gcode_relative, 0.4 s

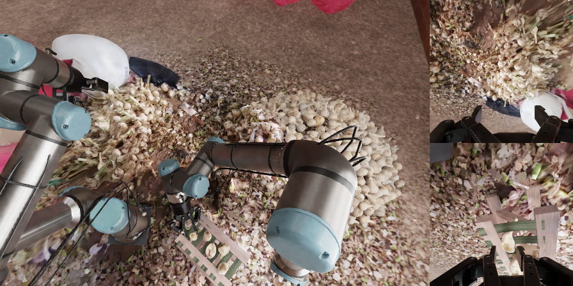R -27 82 206, -57 -22 -79, 55 -81 -17, 38. L 377 414 579, 50 1 -87, -2 100 0, 87. Camera -142 -22 1130, 50 1 -87, 2 -100 0

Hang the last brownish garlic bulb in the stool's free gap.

T1 G91 G1 X18.9 Y-5.5 Z69.6 A0.0 B0.0 C0.0 S87.3
T2 G91 G1 X0.0 Y0.0 Z0.0 A0.0 B0.0 C0.0 S87.5
